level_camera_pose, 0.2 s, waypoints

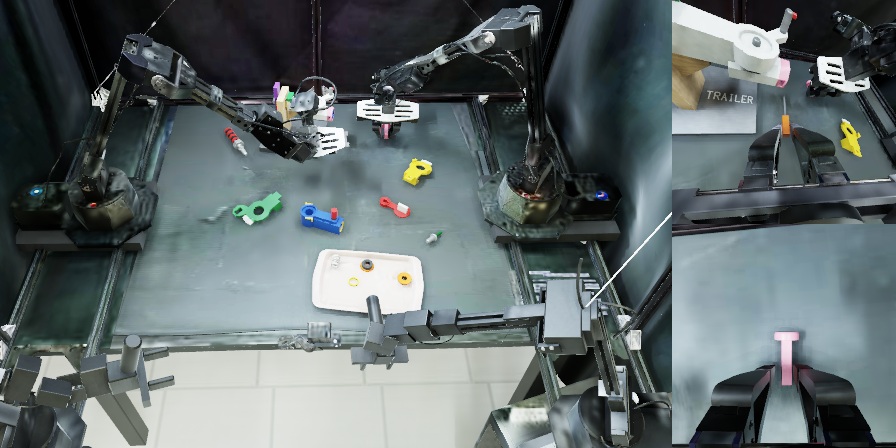R 132 1001 1162, 2 95 30, 100 0 -7, 15. L -9 948 1063, 40 57 72, 91 -37 -21, 9. Camera 1017, 0 76 65, 100 0 0
R533750541502595530600500493015 L498737516540557572591463479009

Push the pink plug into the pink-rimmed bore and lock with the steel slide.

R534750541503595530600500492000 L498737516540557572591463479000
